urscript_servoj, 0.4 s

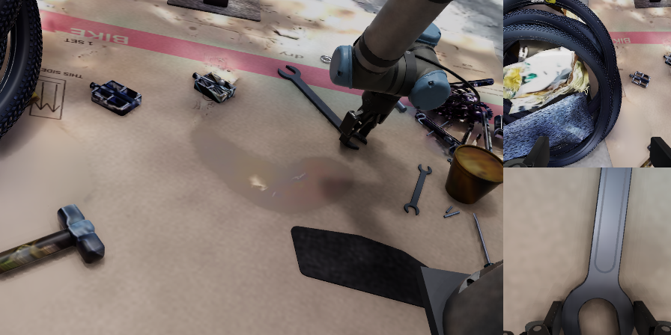R joints -85 -163 -80 -21 95 -33, 722 -427 20, 12 10 -99, 62 -79 0, 66. L joints -46 -53 -110 -86 72 41, 368 441 749, 48 -1 -88, -1 -100 0, 87. Camera -237 -61 708, 75 -11 -66, 3 -98 20
servoj([-1.4752, -2.8466, -1.3913, -0.3748, 1.6578, -0.5717]) # right
rq_move(63) # right
servoj([-0.7990, -0.9220, -1.9270, -1.5086, 1.2545, 0.7239]) # left
rq_move(1) # left

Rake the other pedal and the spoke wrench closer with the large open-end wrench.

servoj([-1.5066, -2.8473, -1.3931, -0.3665, 1.6531, -0.5060]) # right
rq_move(180) # right
rq_move(0) # left
